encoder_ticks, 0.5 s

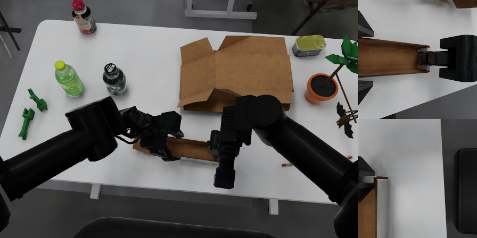R joints -53 -21 78 -62 53 -42 61, 411 -81 26, 0 1 -100, 0 100 1, 9. L joints -34 33 -63 -80 10 15 -48, 409 47 46, -1 -66 -75, -100 1 1, 64. Camera 140 4 896, 39 6 -92, 15 -99 0
1448,1806,2938,1340,2646,1571,2745,9,1660,2424,1331,1141,2158,2221,1500,64

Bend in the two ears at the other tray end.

1448,1806,2938,1340,2646,1571,2745,2,1572,2499,1253,951,2048,2527,1437,63
